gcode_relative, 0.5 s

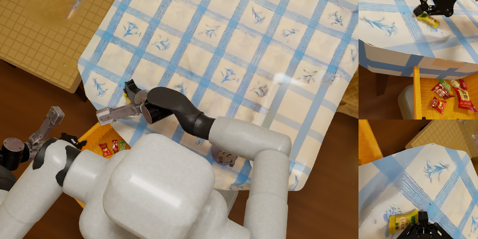R 275 274 13, 15 58 -80, 59 60 54, 0. L 66 339 -55, 50 -48 -72, -35 -87 33, 4. Camera 46 -26 1400, 16 8 -98, 45 -89 0

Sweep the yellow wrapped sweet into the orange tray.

T1 G91 G1 X-22.1 Y-24.5 Z-0.5 A-7.1 B6.2 C-7.9 S1.2
T2 G91 G1 X0.0 Y0.0 Z0.0 A0.0 B0.0 C0.0 S0.0
